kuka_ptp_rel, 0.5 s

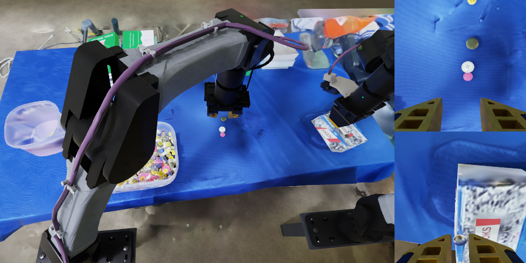R joints -7 93 63 -63 0 -28, 259 -344 76, -5 0 -100, 35 -94 -2, 10. L joints -48 129 116 -74 1 -42, 295 -26 87, 0 -4 -100, -11 -99 4, 29. Camera 16 84 552, 44 -7 -89, -8 -100 4

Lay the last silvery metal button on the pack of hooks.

R: PTP_REL {A1 -3.84, A2 -0.16, A3 -2.51, A4 2.38, A5 -0.13, A6 -3.48}
R: GRIP(0.0)
L: PTP_REL {A1 -0.81, A2 2.03, A3 -2.04, A4 3.97, A5 -0.38, A6 -1.11}
L: GRIP(30.2)
